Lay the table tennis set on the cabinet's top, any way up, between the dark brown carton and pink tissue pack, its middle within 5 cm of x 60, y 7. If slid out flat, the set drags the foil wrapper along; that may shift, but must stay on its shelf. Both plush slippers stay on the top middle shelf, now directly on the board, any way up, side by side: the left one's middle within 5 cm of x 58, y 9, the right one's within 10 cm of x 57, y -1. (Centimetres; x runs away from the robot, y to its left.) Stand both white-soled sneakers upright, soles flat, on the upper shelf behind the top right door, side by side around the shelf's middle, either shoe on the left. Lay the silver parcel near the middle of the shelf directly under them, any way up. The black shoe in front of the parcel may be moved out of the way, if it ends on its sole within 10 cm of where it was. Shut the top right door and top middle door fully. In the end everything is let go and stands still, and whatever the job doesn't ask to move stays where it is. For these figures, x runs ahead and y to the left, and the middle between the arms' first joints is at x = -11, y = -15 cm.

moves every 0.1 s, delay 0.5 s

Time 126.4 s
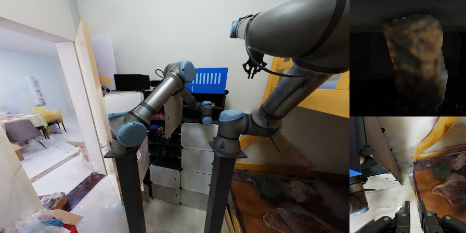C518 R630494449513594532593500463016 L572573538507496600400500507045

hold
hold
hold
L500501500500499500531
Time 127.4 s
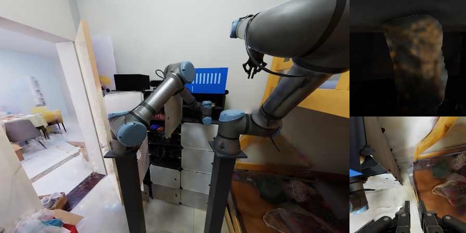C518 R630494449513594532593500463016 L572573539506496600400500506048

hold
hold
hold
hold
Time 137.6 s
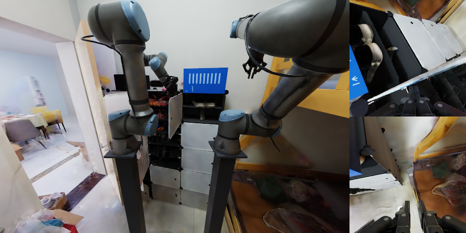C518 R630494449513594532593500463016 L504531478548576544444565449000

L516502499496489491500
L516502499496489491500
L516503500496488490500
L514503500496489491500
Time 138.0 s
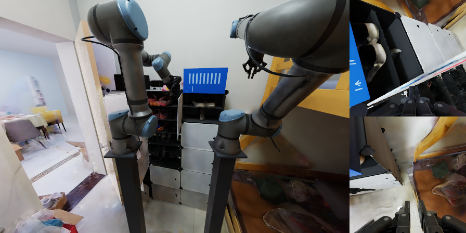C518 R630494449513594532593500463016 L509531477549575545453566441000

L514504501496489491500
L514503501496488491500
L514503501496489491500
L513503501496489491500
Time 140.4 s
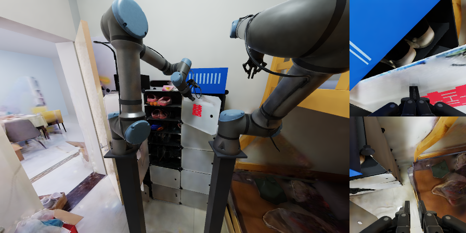C518 R630494449513594532593500463016 L538538483548552571555544430000

L512504510499491490500
L511504511499491489500
L512505511499491488500
L511505511499490489500
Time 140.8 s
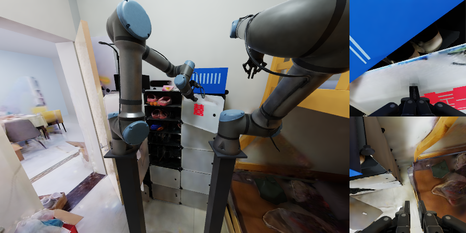C518 R630494449513594532593500463016 L542539486545548575569535436000

L511504510499491490500
L510504510500492491500
L508503508500494492500
L507503508500495494500
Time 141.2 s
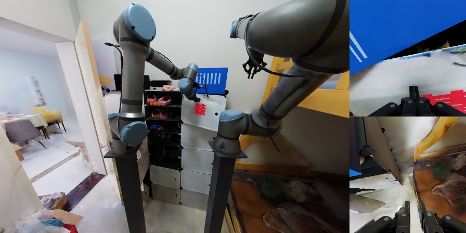C518 R630494449513594532593500463016 L546541490542544580580524445000

L505501508499497496500
L505501509500498497500
L505501508500498497500
L505502507500498497500
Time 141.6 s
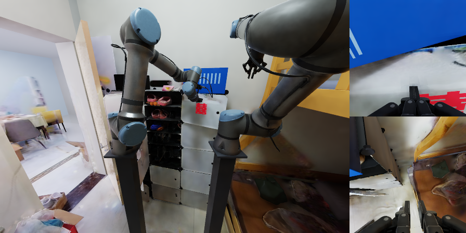C518 R630494449513594532593500463016 L550542493538539584588513454000

L504501506500498497500
L504501505
L503501505500498498500
L503501505
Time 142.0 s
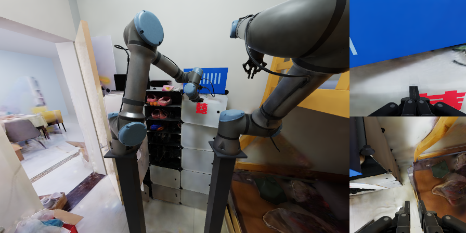C518 R630494449513594532593500463016 L551543496537537585590508457000

L502501504500498498500
L503501504
L502500504
L503500503500499499500
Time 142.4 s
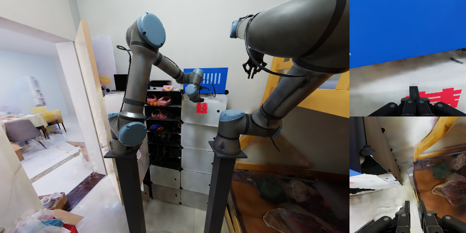C518 R630494449513594532593500463016 L553543498537536586591505459000

L502500502
L502501502
L501501502500499499500
L502501503
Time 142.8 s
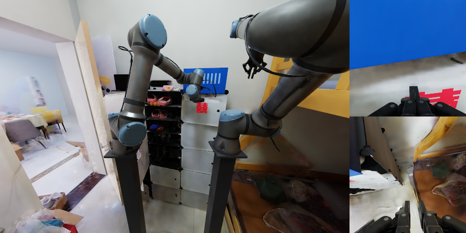C518 R630494449513594532593500463016 L554544500536535586592504461000

L502500503
L502500503500500499500
L501501502
L501501503500499498500
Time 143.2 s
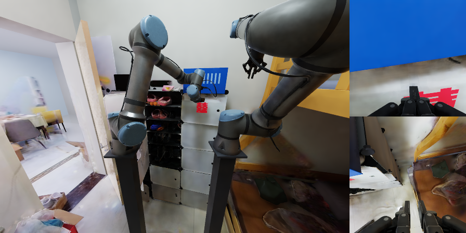C518 R630494449513594532593500463016 L554544501535535587592503462000

L502501502
L502500503
L502500501
hold
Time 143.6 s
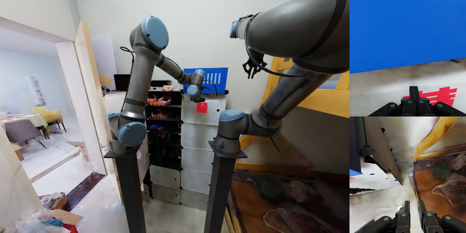C518 R630494449513594532593500463016 L555544502535535587593502462000

hold
hold
hold
L500500501
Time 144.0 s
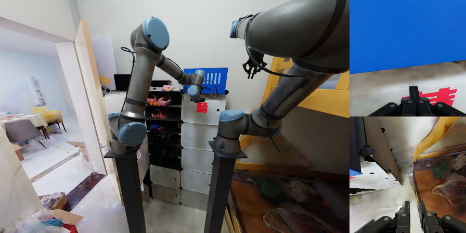C518 R630494449513594532593500463016 L556544502535534587593501463000

L500500502
L500500502
L500501502
L501500502
L501500503
L501500503
L500501502
L500500502
L500499502
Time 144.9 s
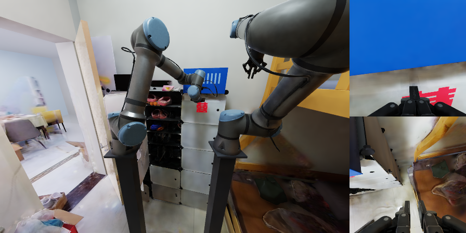C518 R630494449513594532593500463016 L556544503535534587593501463000

L501499503
L501500503
L501500503
L500500502
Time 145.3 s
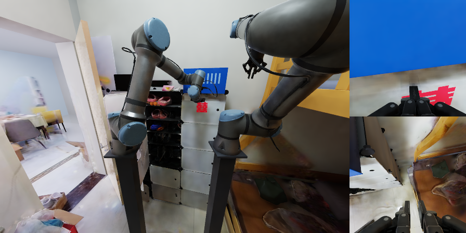C518 R630494449513594532593500463016 L556544504535534587593501463000

L500500500
hold
L500500499
hold
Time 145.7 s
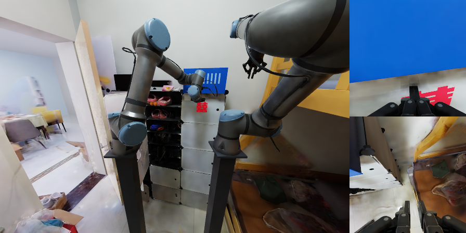C518 R630494449513594532593500463016 L556544505535534587593501463000

L490489484498500500500
L480478469497500501500
L468468462496499501500
L464467468496499502500
L458466475496498501500
L456466478496499501500
L455466479496498501500
L456466479496499502500
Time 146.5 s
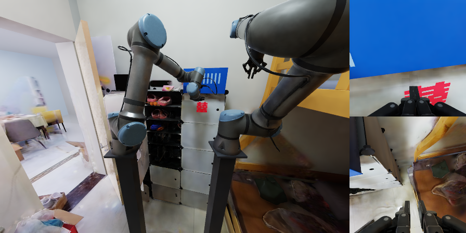C518 R630494449513594532593500463016 L552540498534537586593500463000

L456466479496498502500
L455466479496499501500
L471478486
L487490494
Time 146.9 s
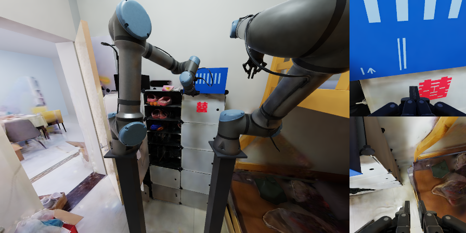C518 R630494449513594532593500463016 L537528489532542585594500465000

hold
hold
hold
hold
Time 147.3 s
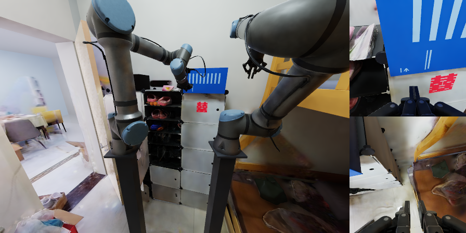C518 R630494449513594532593500463016 L522516481530547583594500466000

L498501502
L492504508500499501500
L484508517499499501500
L475512526498499502500
L466515532497499502500
L458517537496499502500
L450518539497498501500
L444519539497498500500
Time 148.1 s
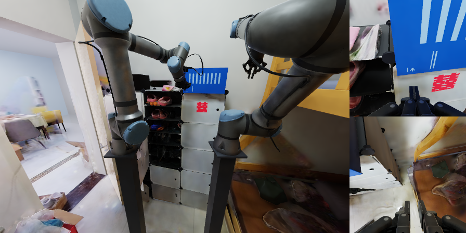C518 R630494449513594532593500463016 L520515481529547583594500467000

L438519537
L435517534498498499500
L432515530
L431512525501498498500
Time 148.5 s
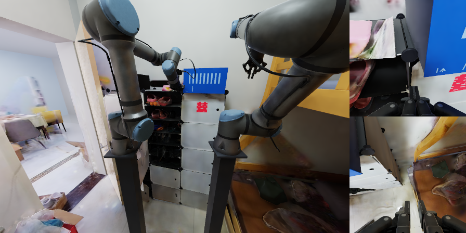C518 R630494449513594532593500463016 L507521494527552581595501468000

L431510520503498498500
L434507514504497498500
L438505510504497499500
L443503506505498499500
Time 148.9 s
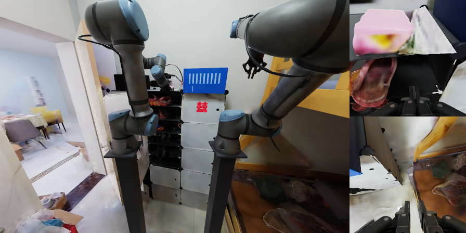C518 R630494449513594532593500463016 L484528507525554581595500470000

L449501503506498499500
L456500501506498499500
L464499499505498500500
L474498499503499500500
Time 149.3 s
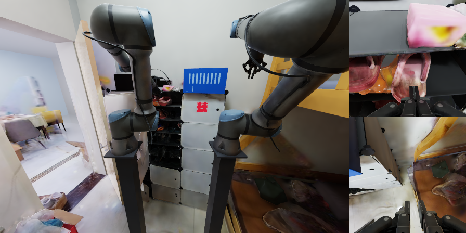C518 R630494449513594532593500463016 L460532513524551583596499473000

L484498499
L494499499
hold
hold
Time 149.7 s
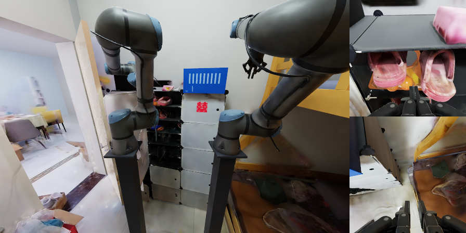C518 R630494449513594532593500463016 L442532515522545587597499476000

hold
hold
L503504501500499500500
L510513503499498501500
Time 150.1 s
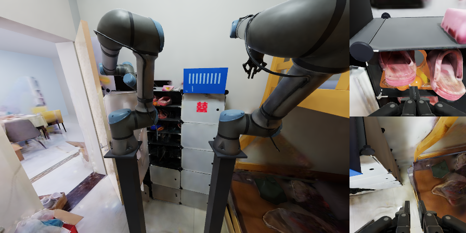C518 R630494449513594532593500463016 L437532514522543588597500476000

L521525505498497501500
L531534505497496501500
L539538504498494501500
L544536502499493501500
L545531498501493500500
L541524495502494499500
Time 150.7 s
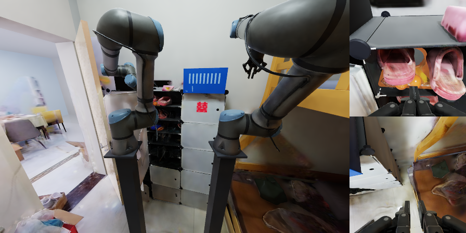C518 R630494449513594532593500463016 L439535515520544588597500478000

L534517493503495498500
L523511495503497499500
L511505497
L503502499
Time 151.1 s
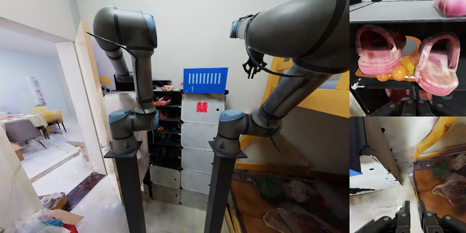C518 R630494449513594532593500463016 L452547516513546588599501485000

hold
hold
hold
L502501506
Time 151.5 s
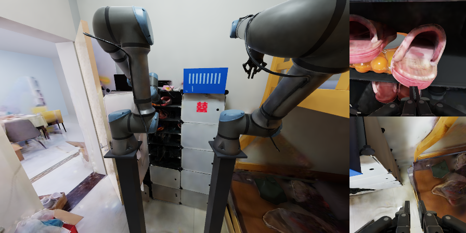C518 R630494449513594532593500463016 L464553514509542590600500490000

L503503512
L505503516
L505503516
L506503516501500499500
L505503516
L504503514
L503502509
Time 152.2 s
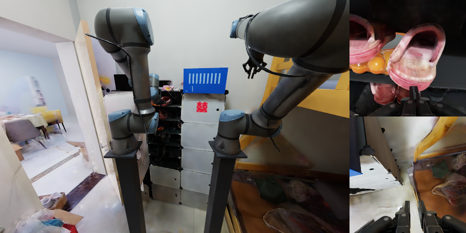C518 R630494449513594532593500463016 L465554516509542590600500490000

L503501508
L504500508
L504499511
L504500509
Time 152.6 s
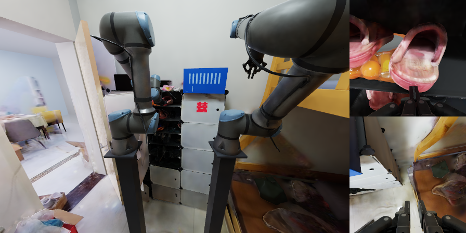C518 R630494449513594532593500463016 L466555522509542591600500490000

L503500509
L503500507
L502500507
L503500506
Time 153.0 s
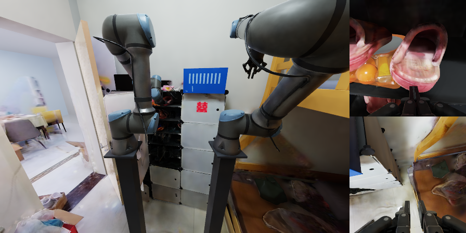C518 R630494449513594532593500463016 L468556525509541591600500490000

L502500506
L502500505
L501500505
L502500504
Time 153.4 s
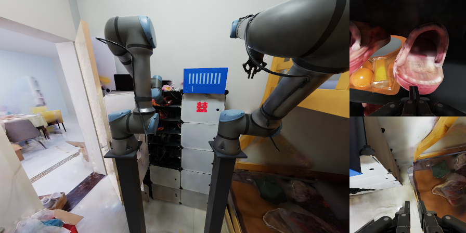C518 R630494449513594532593500463016 L469556528509541591600500490000

L502500504
L502500503
L501500504
L501500504
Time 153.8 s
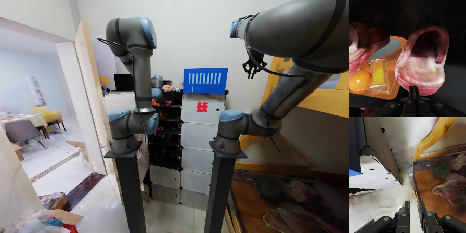C518 R630494449513594532593500463016 L470556529509541591600500490000

L501500503
L501500503
L501499503
L501500503
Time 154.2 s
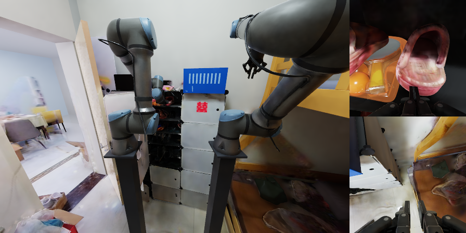C518 R630494449513594532593500463016 L470556531509541591600500490000

L501500503
L501501503
L501500503
L502500503
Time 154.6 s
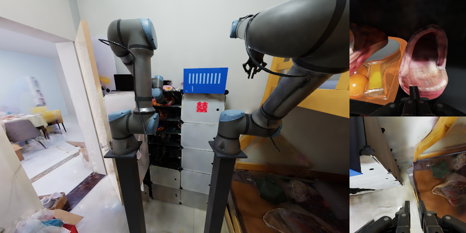C518 R630494449513594532593500463016 L470556532509541591600500490000

L501499502
hold
hold
hold
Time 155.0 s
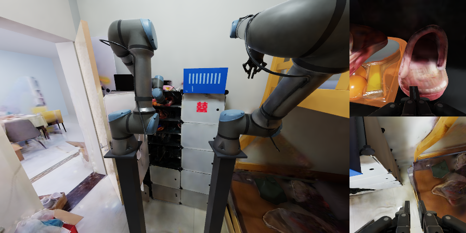C518 R630494449513594532593500463016 L471556532509541591600500490000

L496487490501501500500
L492474479501503500500
L489463471501504500500
L489463471500504500500
L490464471500503500500
L489464470500503501500
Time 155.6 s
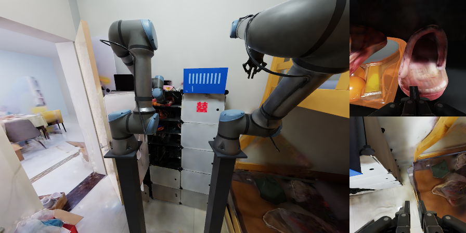C518 R630494449513594532593500463016 L471555533509541591600500490000

L493477481
L497489492
hold
hold
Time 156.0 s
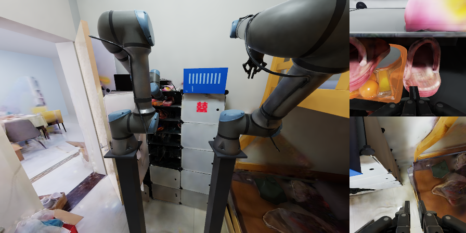C518 R630494449513594532593500463016 L468543523513541590599500486000

hold
hold
L495501501
L483501501498502501500
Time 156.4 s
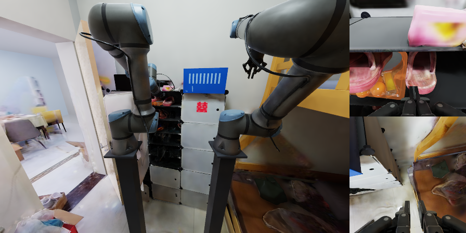C518 R630494449513594532593500463016 L465536517515541590599500484000

L467502501497503501500
L455500499496504501500
L449497496498503501500
L449493493499504500500
L454489491501503499500
L463488492502502498500
L477491494
L489496497
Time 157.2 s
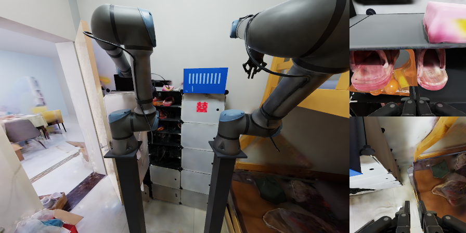C518 R630494449513594532593500463016 L456536518517544588598501481000

L498499499
hold
hold
hold
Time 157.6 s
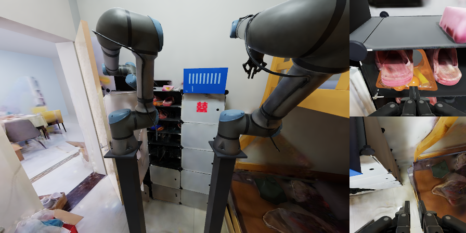C518 R630494449513594532593500463016 L438533515521543588597500477000

hold
R498501501500498500500
R491503505499493499500
R481508511499485498500
R470513516498477497500
R461517519497469497500
R452520520496463496500
R445524518496457495500
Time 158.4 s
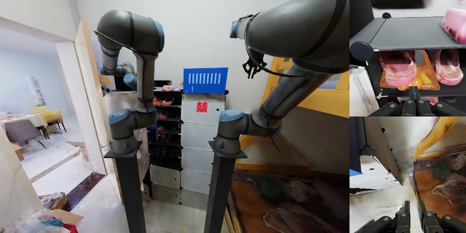C518 R629495449512594532594500465016 L437532514521543588597500477000

R438527515497453493500
R434528511497449493500
R431529506498446493500
R430531499498444493500
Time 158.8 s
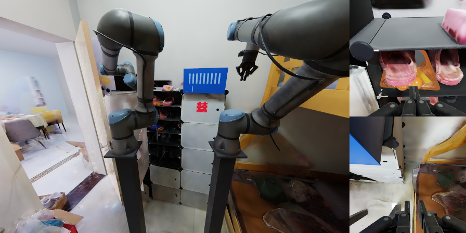C518 R618499455506595532600496494016 L437532514521543588597500477000

R430532492499443493500
R433532487500444493500
R438531482500445493500
R443531478501447493500
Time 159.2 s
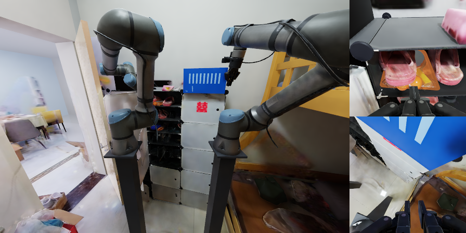C518 R596509460496596528585489551016 L437532514521543588597500477000

R450529475501449494500
R457527473501453495500
R464524474501457495500
R470521476501463496500
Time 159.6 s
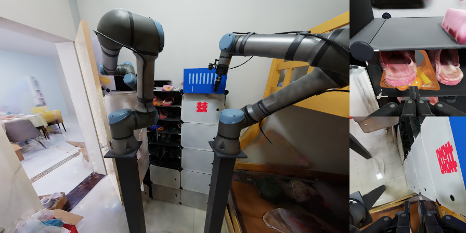C518 R571520457487597520531485594016 L437532514521543588597500477000

R478518480501470497500
R484513485500478498500
R490508490500487499500
R496503495500494499500
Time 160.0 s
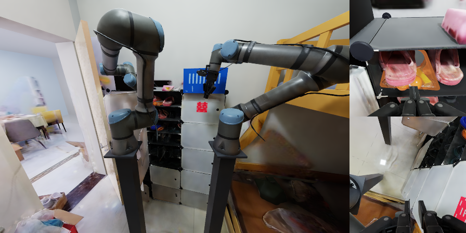C518 R554530448484598512469484594016 L437532514521543588597500477000

R499502498
hold
hold
hold
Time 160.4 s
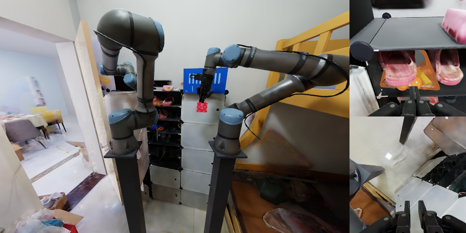C518 R546536442484598507438484577016 L437532514521543588597500477000

R499500502
R494499505501500501500
R488498510503500501500
R480497515505500502500
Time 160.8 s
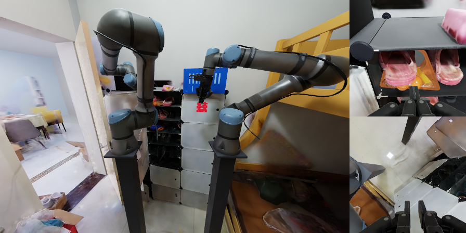C518 R545536441484599506435485574016 L437532514521543588597500477000

R474496521506500502500
R467495526507501504500
R462495530508501504500
R458495534509501505500
R454496537510501504500
R450496540511501505500
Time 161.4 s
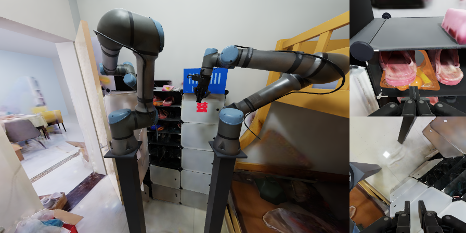C518 R541536445483598510435481574016 L437532514521543588597500477000

R448497542512502505500
R446498543512502506500
R445499544513503506500
R445500545513503507500
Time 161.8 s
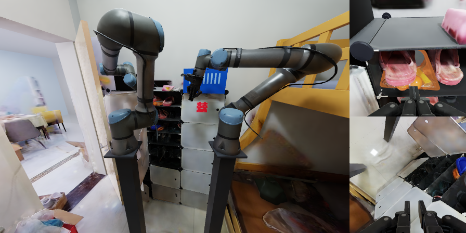C518 R527534455478595520438470572016 L437532514521543588597500477000

R447502544514503507500
R449504544514504507500
R452506542514504507500
R455508541513505507500
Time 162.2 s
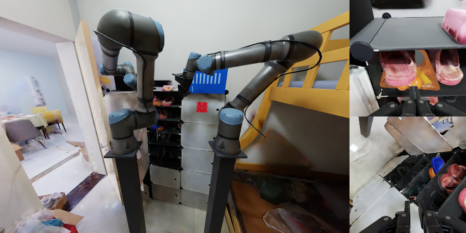C518 R508533470472589535442455568016 L437532514521543588597500477000

R458509538513505508500
R462511536513506508500
R467513533512506508500
R473515530512506507500
